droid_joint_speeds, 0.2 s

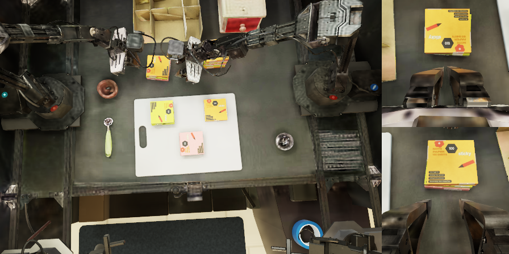R joints -13 21 21 22 11 -27, 97 37 35, 6 61 -79, 100 -9 1, 40. L joints 36 -6 54 -51 26 84, 125 178 38, -6 -51 -86, -100 9 1, 4. Camera -312 13 1002, 20 -1 -98, -5 -100 0

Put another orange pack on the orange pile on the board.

[0.00, 0.13, -0.21, -0.16, 0.07, 0.17, 0.31, -0.12, 0.11, -0.12, 0.03, -0.05, -0.12, 0.94]
